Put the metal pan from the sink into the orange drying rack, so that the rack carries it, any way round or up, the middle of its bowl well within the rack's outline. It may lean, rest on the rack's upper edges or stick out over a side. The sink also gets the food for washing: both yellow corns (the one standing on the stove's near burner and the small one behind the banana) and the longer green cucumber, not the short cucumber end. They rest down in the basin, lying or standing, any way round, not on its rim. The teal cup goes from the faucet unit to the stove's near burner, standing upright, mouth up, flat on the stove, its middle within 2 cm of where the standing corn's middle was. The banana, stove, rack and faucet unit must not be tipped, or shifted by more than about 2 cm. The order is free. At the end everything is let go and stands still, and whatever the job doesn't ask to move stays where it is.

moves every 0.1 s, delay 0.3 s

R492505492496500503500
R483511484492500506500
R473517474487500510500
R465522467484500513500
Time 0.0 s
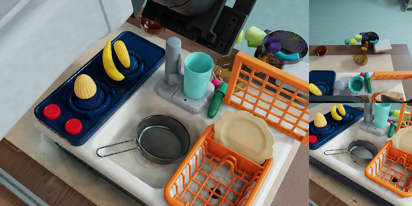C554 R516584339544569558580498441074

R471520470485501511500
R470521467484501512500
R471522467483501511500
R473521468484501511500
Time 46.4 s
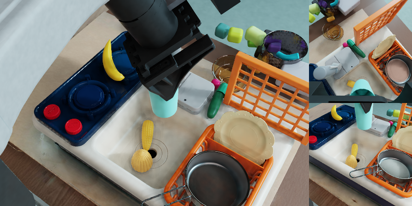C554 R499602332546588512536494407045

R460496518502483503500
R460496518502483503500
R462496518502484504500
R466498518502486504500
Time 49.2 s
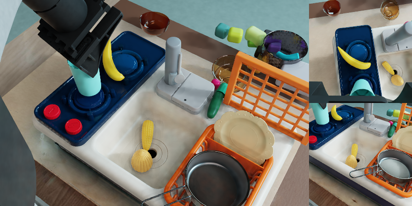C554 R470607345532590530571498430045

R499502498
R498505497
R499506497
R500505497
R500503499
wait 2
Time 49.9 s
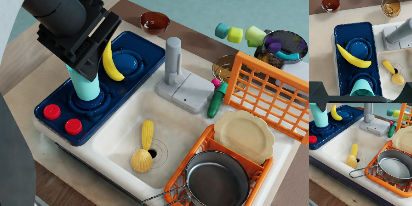C554 R469610344531591528572497431045

hold
hold
R501499500502500500528
R501499500501500500528
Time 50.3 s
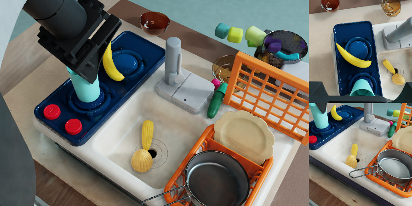C554 R469610344531591528572497431045

R500498500501500500519
R500496500
R501496500
R501496500
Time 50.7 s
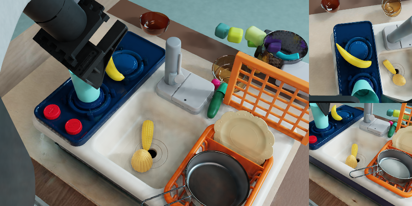C554 R469611344531590529572498430073

R501497500
R501497500
R501498500
R501498500
hold
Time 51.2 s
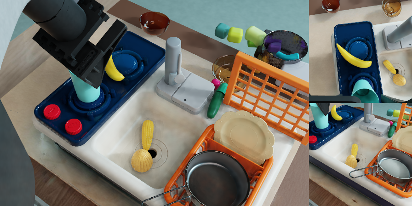C554 R469611344531590530572498430073

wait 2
R507485506501500498500
R514472512503501497500
R529463514505501494495
R544467510504502492495
R549491494499501491486
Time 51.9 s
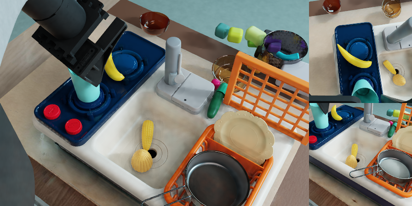C554 R469606346531589534572501430073

R547509483497500491489
R542518477498499492494
R529514483499498494507
R528512489502498495486
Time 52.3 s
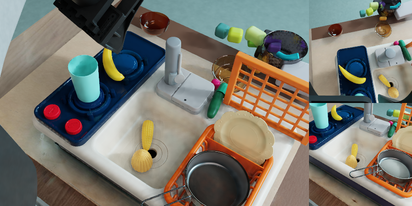C554 R483597348538584539569502427048

R530514492504497495487
R535520487504497495500
R527516491502498496500
R527514494503497496486
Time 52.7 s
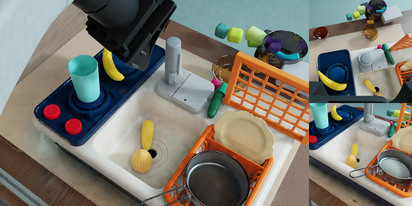C554 R492600341542582538568499427042

R529515495504496495487
R534520489504497495500
R527516490503498496505
R523515498503496497491
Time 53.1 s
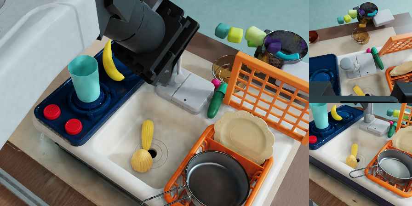C554 R503605336546579541567500426025

R521515502503496497492
R519519502502496498500
R518519499501497498500
R514516501501497498500
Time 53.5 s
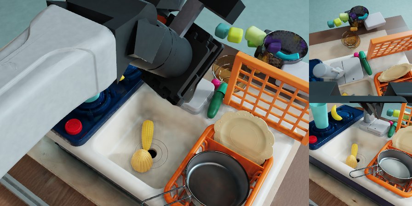C554 R511608332549576544567500425020

R510513502501497499500
R508513503
R506514503
R506517502
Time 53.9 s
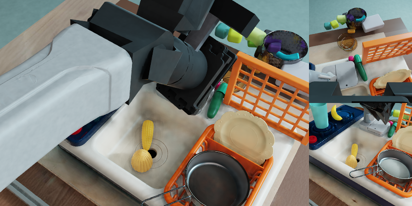C554 R516612331550574545567499426023

R506520502
R506522501497499501500
R505522501497499502500
R503519500497499502500
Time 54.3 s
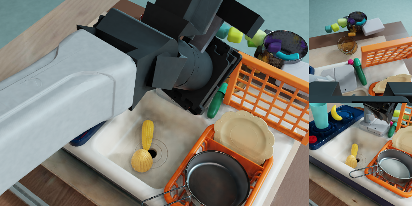C554 R518612332551572547568500426023

R502516500497500502500
R501515500497500502500
R500515499497500502500
R500515499497499502500
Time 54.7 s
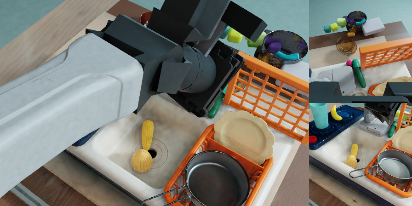C554 R519614332551572547568500427023

R499514498497499502500
R500509499
R500503500
hold
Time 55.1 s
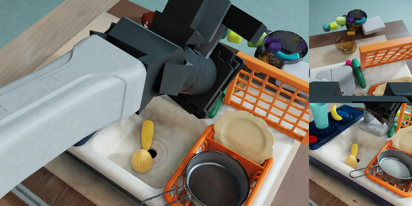C554 R519617332550573546568500427023

hold
hold
hold
R501502500501500499500
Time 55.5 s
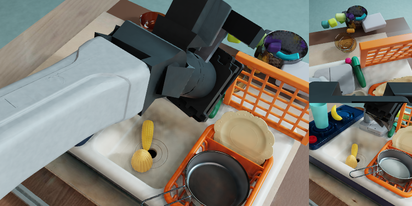C554 R520618332549574546568499427023

R502505500502499498500
R502507500503499497500
R503506501504498496500
R504502503506498495500
R505498504507498494500
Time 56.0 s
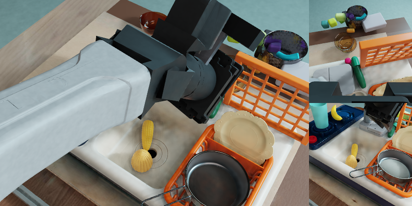C554 R520620331549574546569499427023

R505497505507498493500
R504495505506498494500
R505495506505498495500
R506495507504499496500
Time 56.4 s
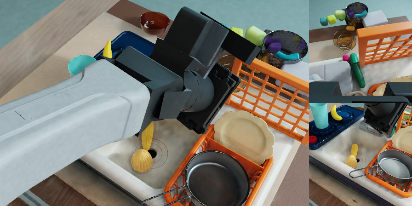C554 R520624331551571549570499429023

R506498507504500497500
R505501506503500498500
R505505505
R505507505
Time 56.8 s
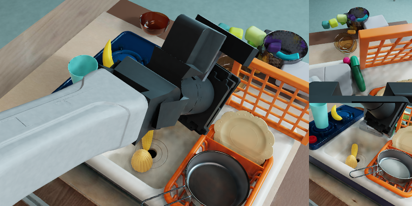C554 R522624333552567552571499429023

R505507505
R505507505
R505507505
R504505504
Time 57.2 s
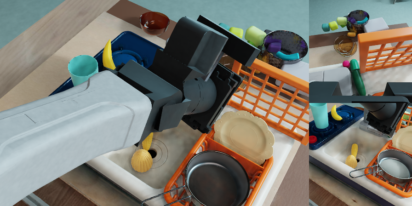C554 R523625334553567553571500429023

R502503502
hold
hold
hold
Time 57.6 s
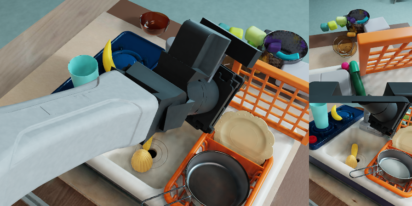C554 R524627335553566553571500429023

R500501500500500500477
R500501500499500500477
R500501500499500500486
R501501499499500500486
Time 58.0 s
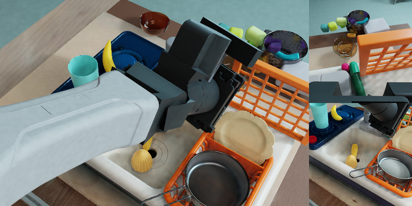C554 R524627336553566553571500430019

R501501499499500500486
hold
hold
hold
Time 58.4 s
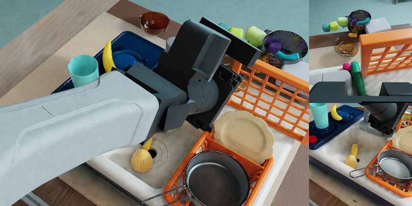C554 R524627336552566554572500430014

hold
R496485496
R492469493
R481465485499501501490
R472462479499500501490
R465467473499500501490
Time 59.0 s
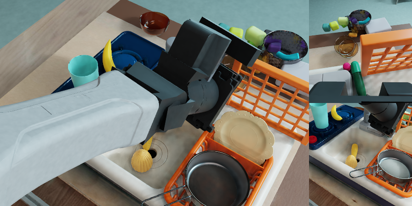C554 R523627335551568553572500431014

R470479480498500503490
R468490479497500504490
R465497477496500505490
R460498474496499505490
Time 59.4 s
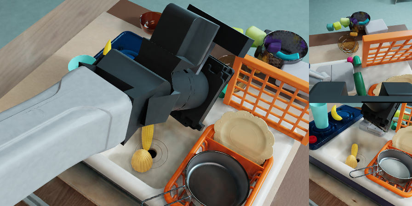C554 R516617329551568553572499431014

R469513483496499505490
R480532491495500506490
R489547499494500507490
R494536503497501505490
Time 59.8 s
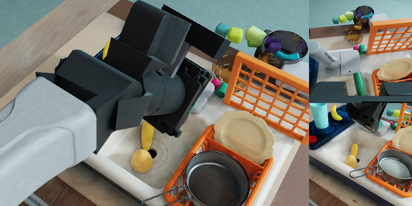C554 R507615325548570552574499433014

R498524510501500502490
R501514515505500499490
R502515515506500498490
R501515512505500499490
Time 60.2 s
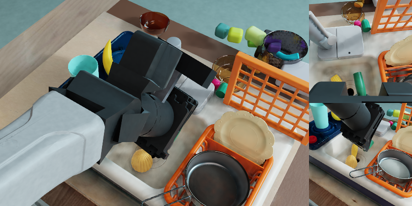C554 R504631322542580543574497433014

R502511511505500499490
R502503512505500499490
R502501511505501499490
R501502509505501499490
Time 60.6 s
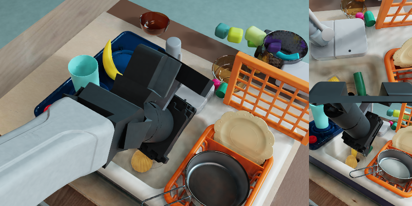C554 R504637323542580544575498433014

R500504507504500499490
R499506506504500499490
R499506506503500499490
R499504506504500499490
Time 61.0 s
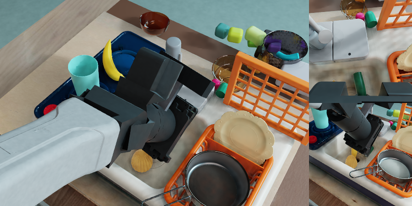C554 R505639325542579545574498433014

R499502506503500499490
R499501504
R498500503
R498500502
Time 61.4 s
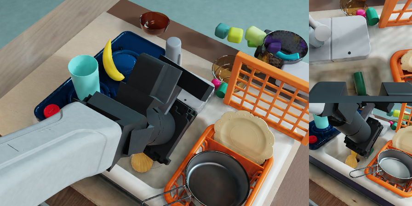C554 R505641326543578545575498433014

R498500502502501500514
R498500502502500500513
R498499502502500500512
R498498502
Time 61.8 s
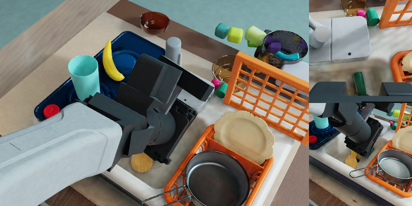C554 R505642326543578546575498433014

R499497503
R500497502
R500497501
R500497500
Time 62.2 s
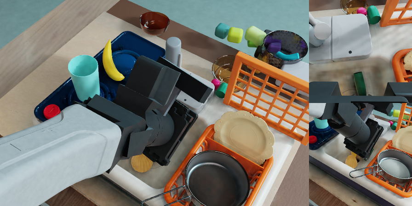C554 R505642326543578546575499433024

R500498500
hold
hold
hold
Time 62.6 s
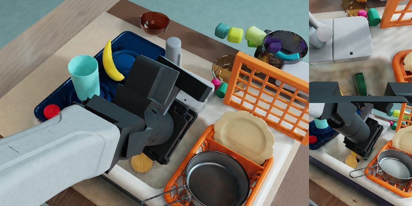C554 R505641327543577547574499433024

R499487499498499502500
R498473499497498503500
R496452499495496504500
R494436500495495504500
R489432496493494506521
